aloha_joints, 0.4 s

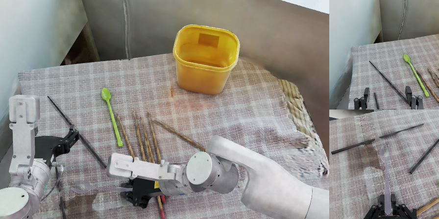R joints 33 21 -66 -92 20 40 24, 357 109 20, 16 68 -72, 98 -22 1, 12. L joints 5 23 1 -125 -33 62 13, 468 241 146, 81 -9 -58, -13 -99 -3, 70. Camera 140 52 853, 44 -6 -90, -14 -99 0
[0.095, 0.401, 0.013, -2.184, -0.569, 1.082, 0.235, 1.00, 0.572, 0.368, -1.143, -1.604, 0.357, 0.706, 0.423, 0.17]

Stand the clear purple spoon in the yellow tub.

[0.095, 0.401, 0.013, -2.184, -0.569, 1.082, 0.235, 1.00, 0.611, 0.389, -1.147, -1.618, 0.349, 0.708, 0.462, 0.00]
